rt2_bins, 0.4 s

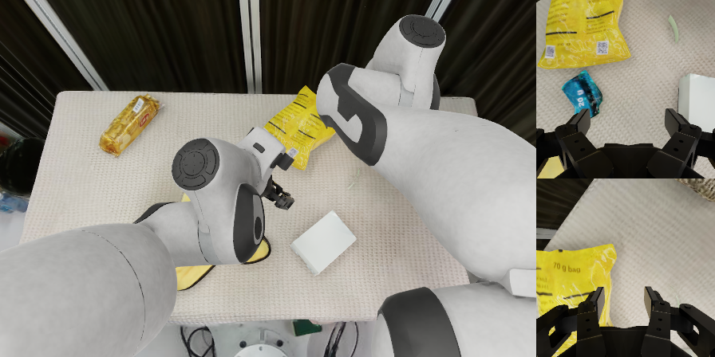R 694 -179 125, 11 7 -99, -69 -71 -12, 45. L 519 7 136, 28 -29 -92, -62 -78 5, 82. Camera 252 -5 849, 37 2 -93, 8 -100 0

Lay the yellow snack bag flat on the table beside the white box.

0 170 136 121 124 118 131 121 167 137 119 127 131 137 8
